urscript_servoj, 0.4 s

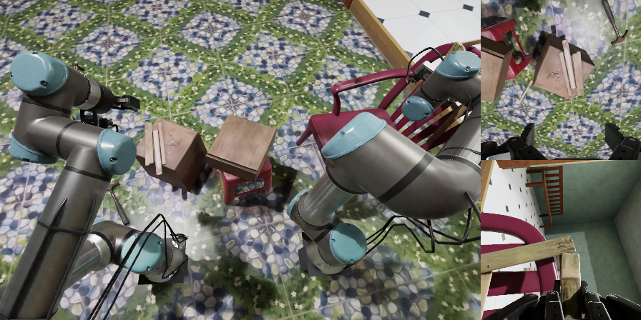R joints 39 -90 97 -9 91 -84, 514 -740 709, 61 -79 2, -10 -5 99, 25. L joints 71 -126 112 -104 -81 -16, 379 362 677, 49 -1 -87, 1 100 -1, 87. Camera -114 32 1247, 47 -3 -88, -4 -100 1
servoj([0.6787, -1.5709, 1.6997, -0.1499, 1.5877, -1.4615]) # right
rq_move(183) # right
servoj([1.2426, -2.2044, 1.9578, -1.8130, -1.4208, -0.2867]) # left
rq_move(1) # left

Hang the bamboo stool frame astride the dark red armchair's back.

servoj([0.6808, -1.5691, 1.7098, -0.1606, 1.5925, -1.4608]) # right
rq_move(255) # right
